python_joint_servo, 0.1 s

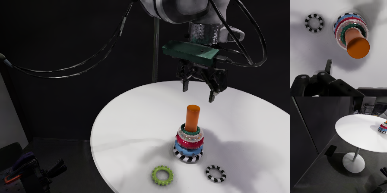R joints -13 25 -10 -97 7 124 -25, 630 -247 227, 3 0 -100, 0 100 0, 88. Camera 168 -495 506, 61 63 -49, 72 -70 -1
arm.servo_j([-0.230, 0.439, -0.172, -1.688, 0.120, 2.166, -0.442])
arm.gripper.move(0.088)

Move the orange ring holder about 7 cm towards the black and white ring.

arm.servo_j([-0.220, 0.393, -0.182, -1.677, 0.092, 2.083, -0.425])
